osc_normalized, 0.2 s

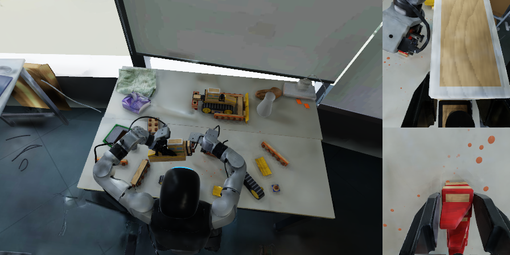R 355 -77 48, 13 11 -99, 96 -27 10, 31. L 261 57 200, -11 -85 -51, -96 -3 26, 31. Camera -153 -39 1107, 51 3 -86, 7 -100 0

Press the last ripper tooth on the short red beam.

[0.000, 0.001, -0.013, -0.005, -0.010, 0.000, 1.00, 0.000, 0.000, 0.000, 0.000, 0.000, 0.000, 1.00]
